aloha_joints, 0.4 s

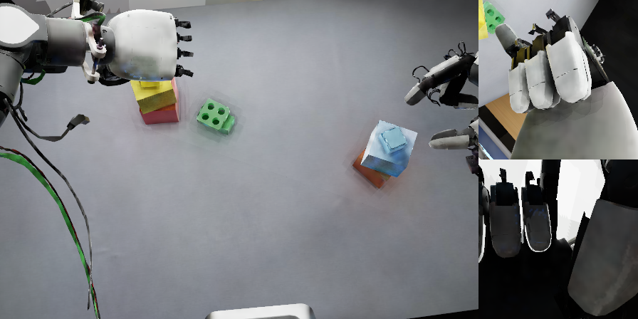R joints -86 -61 102 0 89 40, 408 -270 183, -30 92 25, -95 -31 0, 50, tips 39 112 70, 42 37 77, 26 76 4, 40 74 -8, 53 73 -26. L joints 7 -84 115 112 -72 -1, 540 119 151, -27 0 -96, 3 -100 -1, 51, tips 35 -112 73, 35 -36 76, 20 -73 12, 33 -72 -2, 47 -71 -15. Camera 162 22 974, 26 -3 -96, -11 -99 0
[0.118, -1.468, 2.016, 1.949, -1.253, -0.023, 0.54, 0.035, -0.112, 0.073, 0.035, -0.036, 0.076, 0.020, -0.073, 0.012, 0.033, -0.072, -0.002, 0.047, -0.071, -0.015, -1.499, -1.060, 1.786, 0.007, 1.548, 0.703, 0.52, 0.039, 0.112, 0.070, 0.042, 0.037, 0.077, 0.026, 0.076, 0.004, 0.040, 0.074, -0.008, 0.053, 0.073, -0.026]

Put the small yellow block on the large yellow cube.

[-0.045, -1.625, 2.381, 2.042, -1.496, -0.050, 0.63, 0.035, -0.112, 0.073, 0.035, -0.035, 0.076, 0.020, -0.073, 0.012, 0.033, -0.072, -0.002, 0.047, -0.071, -0.015, -1.499, -1.060, 1.786, 0.007, 1.548, 0.703, 0.58, 0.039, 0.111, 0.070, 0.042, 0.037, 0.076, 0.026, 0.076, 0.004, 0.040, 0.074, -0.008, 0.053, 0.073, -0.026]
